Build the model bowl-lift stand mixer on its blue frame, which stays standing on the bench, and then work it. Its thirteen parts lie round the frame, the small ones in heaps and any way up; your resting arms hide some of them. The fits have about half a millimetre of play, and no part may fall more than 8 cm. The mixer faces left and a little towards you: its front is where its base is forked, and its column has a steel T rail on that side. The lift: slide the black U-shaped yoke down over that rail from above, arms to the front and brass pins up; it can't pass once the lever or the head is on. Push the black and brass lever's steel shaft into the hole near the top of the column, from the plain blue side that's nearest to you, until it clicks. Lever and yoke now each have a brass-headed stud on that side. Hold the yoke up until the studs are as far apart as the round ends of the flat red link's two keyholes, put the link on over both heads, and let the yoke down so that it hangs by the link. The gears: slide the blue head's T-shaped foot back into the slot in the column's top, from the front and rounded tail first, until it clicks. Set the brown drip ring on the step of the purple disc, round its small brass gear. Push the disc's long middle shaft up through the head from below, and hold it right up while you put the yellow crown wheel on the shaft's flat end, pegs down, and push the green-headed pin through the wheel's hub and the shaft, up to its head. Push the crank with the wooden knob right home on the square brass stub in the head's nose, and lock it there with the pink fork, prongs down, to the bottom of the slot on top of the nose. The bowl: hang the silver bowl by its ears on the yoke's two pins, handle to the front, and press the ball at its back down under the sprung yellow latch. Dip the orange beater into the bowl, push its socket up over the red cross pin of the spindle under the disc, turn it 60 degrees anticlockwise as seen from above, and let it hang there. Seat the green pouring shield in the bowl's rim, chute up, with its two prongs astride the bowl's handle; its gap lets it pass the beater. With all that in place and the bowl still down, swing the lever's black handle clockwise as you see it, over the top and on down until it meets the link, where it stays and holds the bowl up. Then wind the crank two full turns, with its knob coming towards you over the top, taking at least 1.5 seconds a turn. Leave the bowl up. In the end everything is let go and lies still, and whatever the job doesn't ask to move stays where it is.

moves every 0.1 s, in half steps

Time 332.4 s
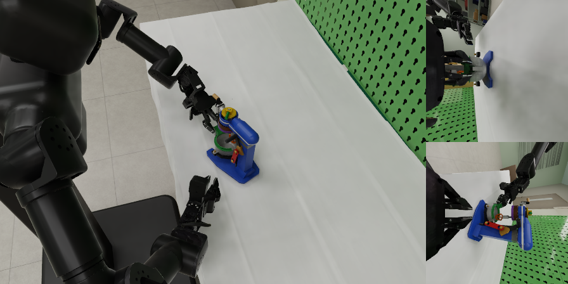C552 R502745402530532590595500468015e456674294 L506743453551550430580501560026e407670515

L497502501500500500518
L497502501500500500518
L499502502500500500514
hold
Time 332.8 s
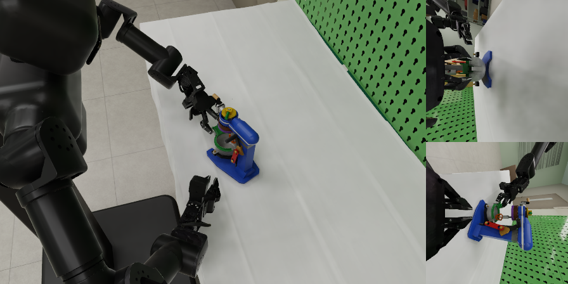C552 R502745402530532590595500468015e456674294 L506743454551551431580501560042e407670515

hold
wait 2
L490490511
L480480527
L467468548
